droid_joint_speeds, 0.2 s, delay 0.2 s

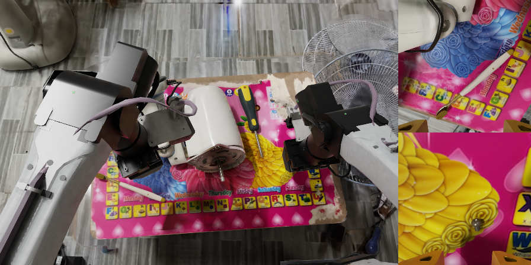R joints 10 91 55 -53 1 4, 258 -193 52, 2 0 -100, 11 -99 0, 26. L joints -20 87 86 -85 3 47, 251 142 206, 6 -6 -100, -92 -39 -3, 40. Camera 97 46 739, 33 -1 -94, -4 -100 0

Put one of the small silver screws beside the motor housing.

[-0.02, 0.08, -0.08, 0.15, -0.03, -0.03, 0.72, 1.43, -0.10, 0.07, -0.19, 0.37, 0.75, 0.57]
